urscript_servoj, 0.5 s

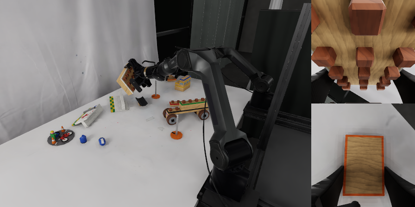R joints -5 152 -128 -22 49 44, 594 -424 16, 39 -32 -86, -64 -77 0, 63. L joints -30 129 -93 -51 -20 -75, 571 16 176, 92 -25 -29, 37 39 84, 95. Camera -47 715 497, 50 -73 -47, -83 -56 0
servoj([-0.0905, 2.6535, -2.2424, -0.3769, 0.8631, 0.7662]) # right
rq_move(94) # right
servoj([-0.5251, 2.2455, -1.6145, -0.8988, -0.3408, -1.3119]) # left
rq_move(12) # left

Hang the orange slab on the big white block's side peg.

servoj([-0.0798, 2.6060, -2.2849, -0.3239, 0.9426, 0.7011]) # right
rq_move(199) # right
servoj([-0.4123, 2.1599, -1.5582, -0.9220, -0.1196, -1.3064]) # left
rq_move(115) # left
